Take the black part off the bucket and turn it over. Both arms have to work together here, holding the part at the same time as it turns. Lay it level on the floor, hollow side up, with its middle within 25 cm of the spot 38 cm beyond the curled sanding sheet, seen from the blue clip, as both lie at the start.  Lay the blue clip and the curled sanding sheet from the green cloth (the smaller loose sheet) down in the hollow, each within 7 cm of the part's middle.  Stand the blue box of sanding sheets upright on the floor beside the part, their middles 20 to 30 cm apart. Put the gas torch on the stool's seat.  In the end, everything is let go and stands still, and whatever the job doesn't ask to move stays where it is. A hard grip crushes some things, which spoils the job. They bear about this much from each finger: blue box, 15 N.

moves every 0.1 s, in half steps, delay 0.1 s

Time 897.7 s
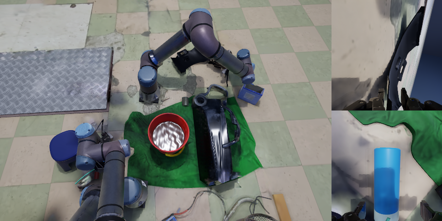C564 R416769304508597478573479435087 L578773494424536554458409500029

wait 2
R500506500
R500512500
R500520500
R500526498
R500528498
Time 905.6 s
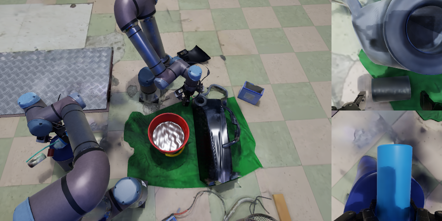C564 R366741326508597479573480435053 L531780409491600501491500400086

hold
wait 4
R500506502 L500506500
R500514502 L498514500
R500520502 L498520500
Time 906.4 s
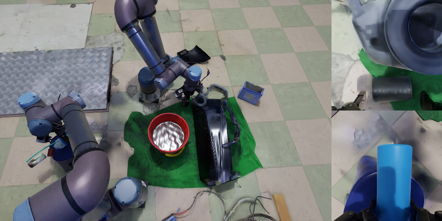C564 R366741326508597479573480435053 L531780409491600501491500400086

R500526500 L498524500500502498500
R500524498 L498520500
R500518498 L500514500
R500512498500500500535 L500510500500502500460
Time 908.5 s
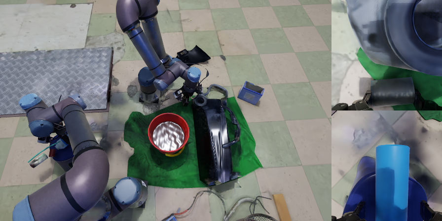C564 R366743326509597479573479435087 L530782410491600501491500400067

R500396500 L478384515500496502490
R500388500 L474376530500492502490
R500404498 L479394568503478506490
R500420498 L486414601503466508490
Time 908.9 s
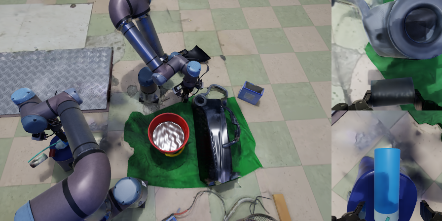C564 R366732327509597479573479435087 L528770411491600501492500400067

R500446498 L501438643505444509490
R500466498 L513456674507428509490
R500480498 L526472694507416507490
R500490498 L534482709507408507490
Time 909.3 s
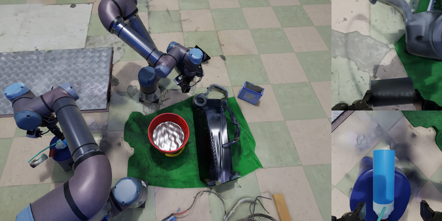C564 R366724327509597479573479435087 L528762426487599501512502401067

R500496500 L541492716507404503490
L546500720506404501490
L546506722504408499490
L546510724504412497490
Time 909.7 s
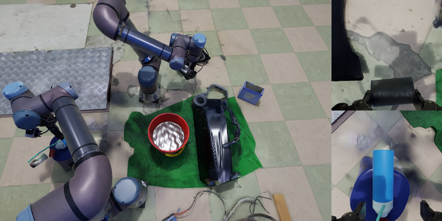C564 R366723326509597479573479435087 L533760451485599498549506413067

L547512726503418493490
L547512726501424492490
L545516716501432490490
L544520704500440488490
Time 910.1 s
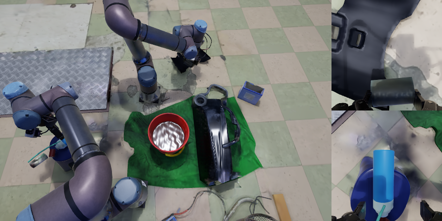C564 R366723327509597479573480435087 L539761477489599494576505436067

L534542667500454488490
L527564631499466490490
L519590586499478492490
L512608553499488496490
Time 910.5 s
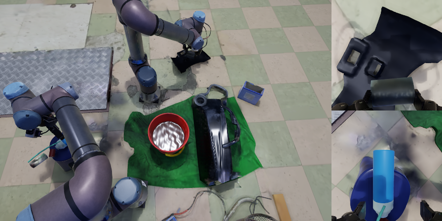C564 R366724327509597479573480435087 L544766498494600492588501453067

L506598527500494498490
L502586512
L499558506500498500515
L498536502500500500515
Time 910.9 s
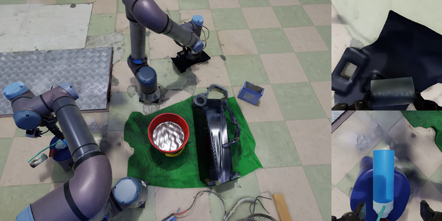C564 R366724327509597479573479435087 L545777503496600492590500457067

L500520502500500500515
L500510500500500500515
L500506500500500500515
hold
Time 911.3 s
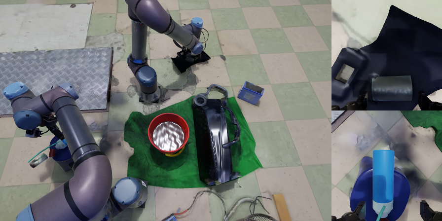C564 R366724326509597479573479435087 L545781503496600492590500457082

hold
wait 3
L500476500
L500454500
L502414486500498500460
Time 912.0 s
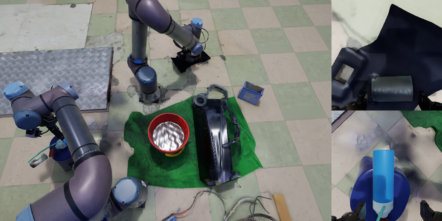C564 R366724326509597479573479435087 L544781503496600492590500457082

L508380473498498502460
L514378427497494507460
L520382388495490511490
L524402345494486515465
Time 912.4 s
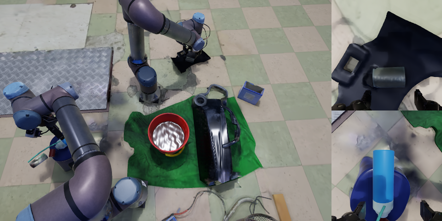C564 R366724326509597479573479435087 L545769500495599491591501458063

L527420312494484517480
L529432292497482519494
L527440280501482520494
L524446274505480520500
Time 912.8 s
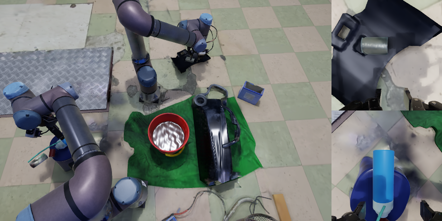C564 R366724326509597479573479435087 L549759479489599489593506464037

L524448272507480519500
L524448272510480517500
L522448273512480514500
L523448270514480510500
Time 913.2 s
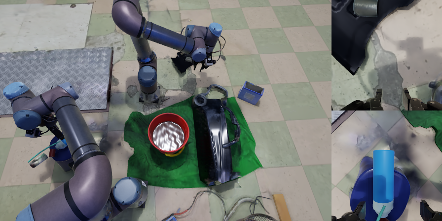C564 R366724327509597479573479435087 L552753452482598490595515472036

L521448271515480506500
L519450269514482502500
L517452267514482500500
L513454266514482498500
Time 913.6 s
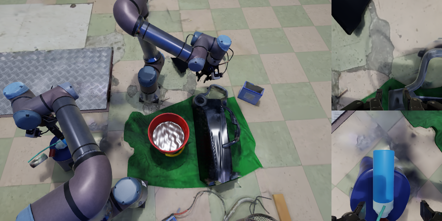C564 R366724327509597479573479435087 L555747424479598494596519480036

L509456266514482496500
L502460265511482494500
L496462264511480492500
L490468265509480493500
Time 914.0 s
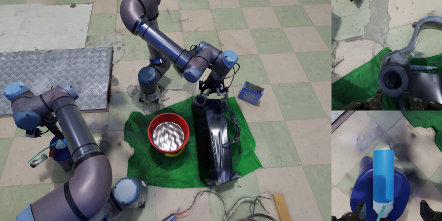C564 R366724327509597479573479435087 L557742397481598498598519489036

L484470264507480491500
L478476263505480491500
L472480264503480490500
L464484263503480490500
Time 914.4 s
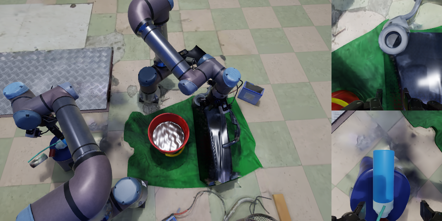C564 R366724327509597479573479435087 L556738369484599500599516498036

L458490264501480490500
L450496265501480490500
L442502268499480492500
L436510269499478492500
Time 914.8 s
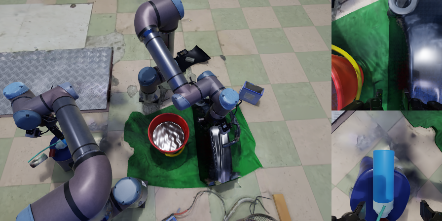C564 R366724327509597479573479435087 L551737340488599500599512506036

L431516272499478492500
L425524274499476492500
L419530277497476492500
L414540280497476492500
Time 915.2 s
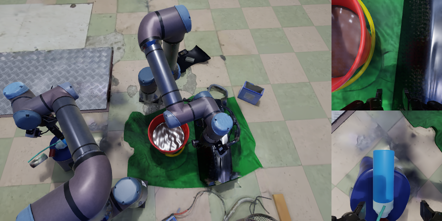C564 R366724327509597479573479435087 L544739313492600499598508515036

L410548285497476492500
L407560289497476494500
L403568292497474494500
L400580298495474495500
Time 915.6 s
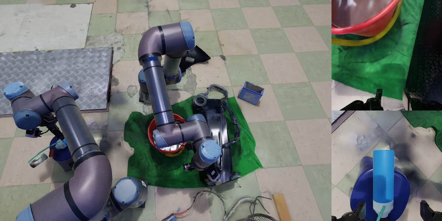C564 R366724327509597479573479435087 L534745287495600497597506525036

L399588302495472495500
L408600325495474495500
L415608347497476496500
L439622386497482496500
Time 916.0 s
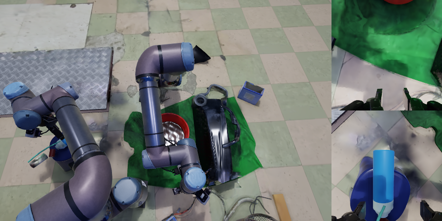C564 R366724327509597479573479435087 L522755264498600495593504536036

L460634417500488498500
L478628434500494498500
L492616443
L497592450
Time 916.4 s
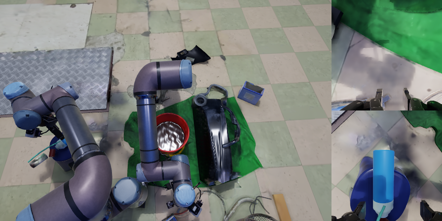C564 R366724327509597479573479435087 L516770252499600495591503541036

L500572458
L500546470
L499528480
L500514488
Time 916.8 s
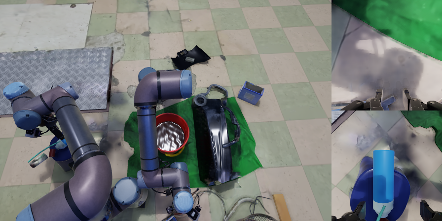C564 R366724327509597479573479435087 L516780247499600495591503541036

L499506494
L499502496
hold
hold
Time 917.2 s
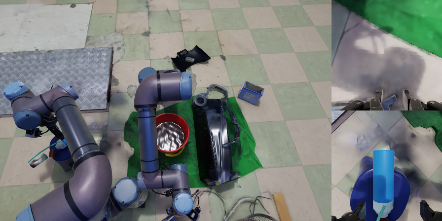C564 R366724327509597479573479435087 L516781246499600494591503541036

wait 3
L500500500
L502502498
L502504498
L501504496
L501506496
L501506496
L503508493
L503508495
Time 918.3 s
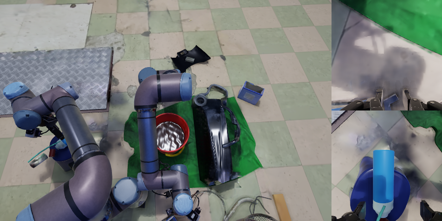C564 R366724327509597479573479435087 L516782246499600494591503541036

L503508493
L503508495
L503508495
L503506495
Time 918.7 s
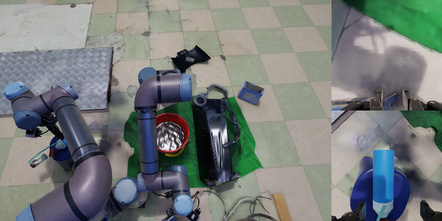C564 R366724327509597479573479435087 L516782245499600494591503541036

L503506495
L503506493
L503508493
L503508493
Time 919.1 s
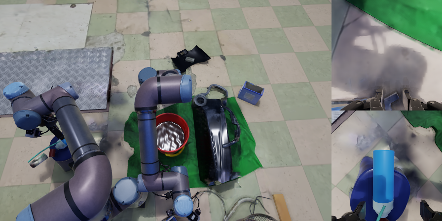C564 R366724327509597479573479435087 L517783244499600494591503541036

L501508496
L502508498
L502508500
L502508500
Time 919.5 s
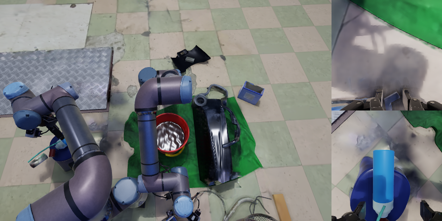C564 R366724327509597479573479435087 L517784244499600494591503541036

L502508500
L502510502
L502510502
L500510502
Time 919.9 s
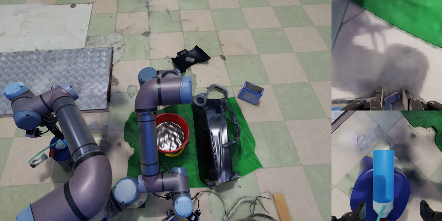C564 R366724327509597479573479435087 L517784243499600494591503541036

L500510502
L500512502
L500500500
hold
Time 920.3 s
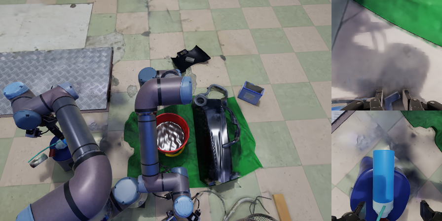C564 R366724327509597479573479435087 L517785243499600494591503541036

L500498502
L500496502
hold
L500496500500500500464
L500498500498500500464
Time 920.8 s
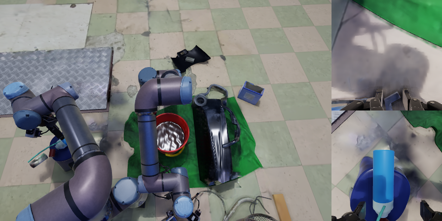C564 R366724327509597479573479435087 L517785243499600494591503541036

L500498500498500500464
hold
L500498502500500500475
L500498502500500500475
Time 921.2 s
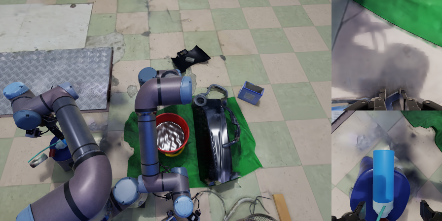C564 R366724327509597479573479435087 L517784243499600494591503541025

L500498500500500500475
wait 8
L500482512
L499464524
L498434545
L497410563
L501388563
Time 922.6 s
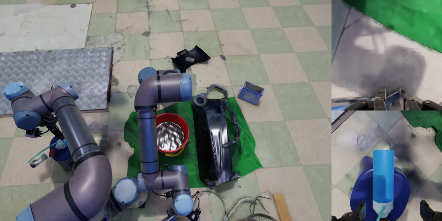C564 R366724327509597479573479435087 L517780246499600494591503541025

L504374558
L522370582503496504490
L539372605503494506490
L558380639505490507490
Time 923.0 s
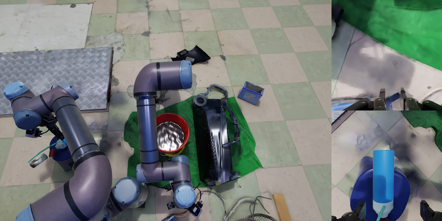C564 R366724327509597479573479435087 L517766253499600494591503542025

L570388666505488507490
L577398685505486507490
L579406697505486507490
L578418707505484507490
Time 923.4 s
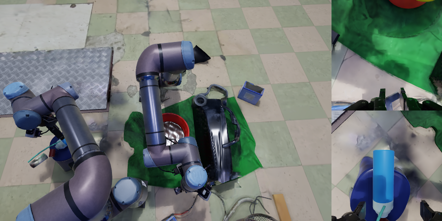C564 R366724327509597479573479435087 L525752271496600496589505546025

L577428713505484507490
L574440720505482507490
L572450722505482507490
L567460727505480507490
